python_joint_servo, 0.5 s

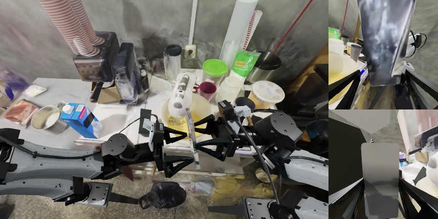R joints 40 70 26 55 -56 33, 150 -51 275, -11 99 10, 90 14 -40, 75. L joints -65 83 24 65 14 -25, 134 -23 232, 19 -98 11, -91 -13 40, 98. Camera -19 9 626, 58 9 -81, 9 -100 -4
right.servo_j([0.691, 1.223, 0.455, 0.955, -0.981, 0.573])
right.gripper.move(0.075)
left.servo_j([-1.138, 1.450, 0.425, 1.138, 0.237, -0.440])
left.gripper.move(0.098)

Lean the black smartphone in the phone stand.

right.gripper.move(0.068)
left.servo_j([-1.171, 1.523, 0.488, 1.168, 0.192, -0.441])
